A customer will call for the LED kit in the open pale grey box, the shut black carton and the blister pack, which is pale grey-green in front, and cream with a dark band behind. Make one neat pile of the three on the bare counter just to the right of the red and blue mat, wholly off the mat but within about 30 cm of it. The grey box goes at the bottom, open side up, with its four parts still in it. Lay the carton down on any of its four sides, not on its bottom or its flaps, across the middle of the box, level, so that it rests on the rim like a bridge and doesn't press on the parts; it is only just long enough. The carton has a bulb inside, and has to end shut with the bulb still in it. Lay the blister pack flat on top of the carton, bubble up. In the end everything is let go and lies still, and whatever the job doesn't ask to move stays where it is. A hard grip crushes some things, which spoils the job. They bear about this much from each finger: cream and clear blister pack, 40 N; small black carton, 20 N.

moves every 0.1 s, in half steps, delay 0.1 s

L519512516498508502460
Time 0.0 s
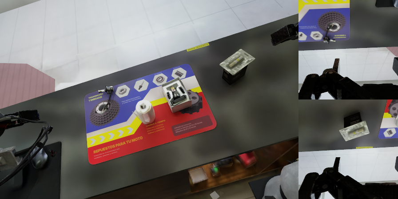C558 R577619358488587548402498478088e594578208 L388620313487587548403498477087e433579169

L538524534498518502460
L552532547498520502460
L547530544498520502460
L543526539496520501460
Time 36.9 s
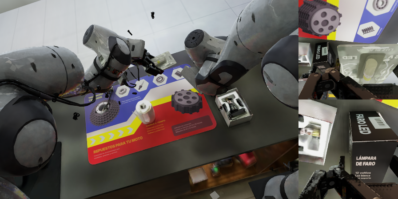C558 R544702389532593519445502583075e557561299 L481675395552582523460500592082e426568279

R498520500
R500516500
R500512502
R500506502
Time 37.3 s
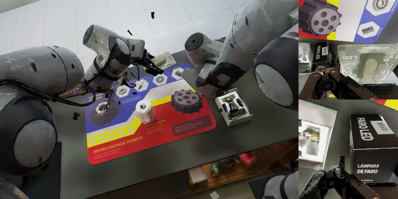C558 R544705389532593519444502583075e555563300 L481675395552582523460500592082e426568279

R500504502
hold
hold
R498502500498502500494
R498502500498502500494
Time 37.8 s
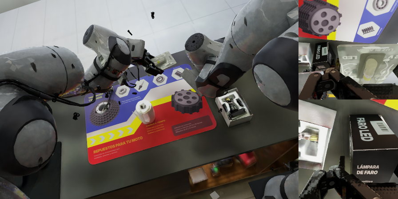C558 R544706389532593519445502583074e555563300 L481675395552582523460500592082e426568279

hold
hold
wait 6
R500500500500500500494
R500500500500500500494
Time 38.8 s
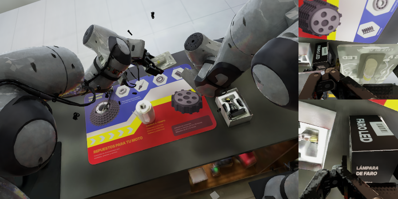C558 R544706389533593518445503584067e555563301 L481675395552582523460500592082e426568279

R500500500500500500495
hold
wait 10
R500500500500500500495
R500500500500500500495
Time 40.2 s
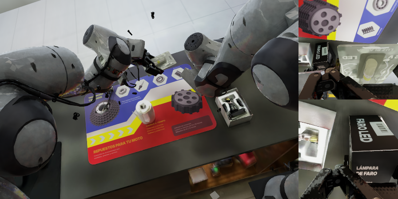C558 R544706389533593518445503584062e555563301 L481675395552582523460500592082e426568279

hold
hold
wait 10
R500480500
R500460500
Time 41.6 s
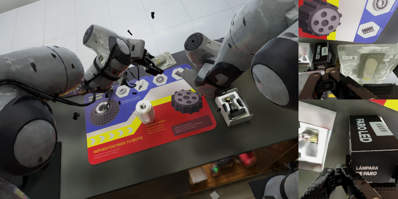C558 R544706389533593518445503584057e556563300 L481675395552582523460500592082e426568279

R500444500
R502446498
R502452498
R502452498
